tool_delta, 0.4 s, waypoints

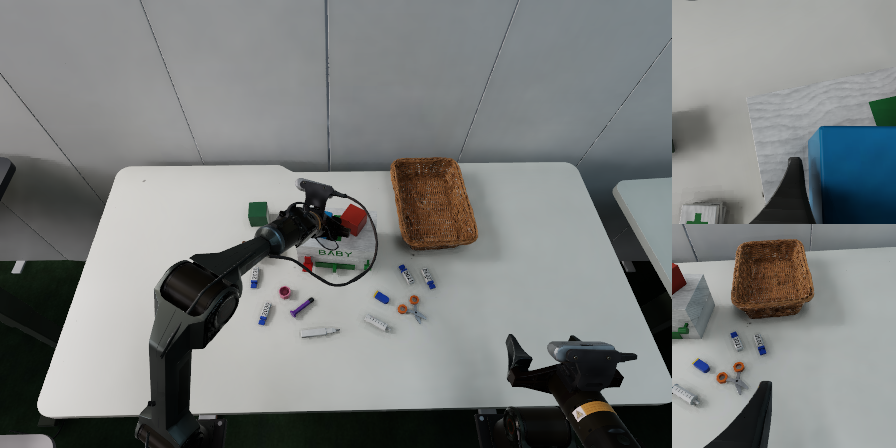R 349 677 209, -2 50 87, 100 5 0, 98. L -30 834 550, 18 81 56, 95 0 -31, 63. Camera 963, 1 84 55, 100 -1 0

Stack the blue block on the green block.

L508494491500500500475
